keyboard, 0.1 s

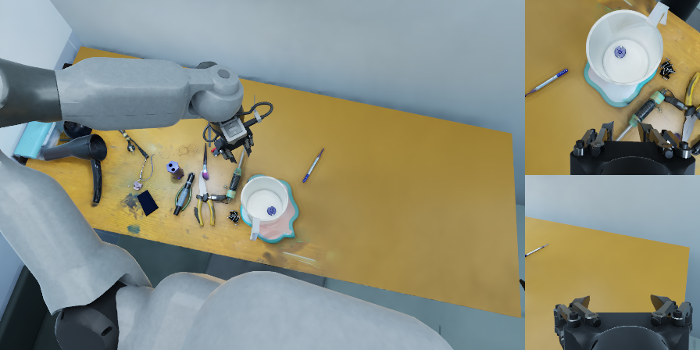R 608 726 5, -18 60 78, 98 4 20, 89. L -56 786 310, 13 99 -7, -88 8 -47, 36. Camera 946, 0 95 32, 100 0 0

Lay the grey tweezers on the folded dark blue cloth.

L> a14 f12 w19 i1 e3 j1
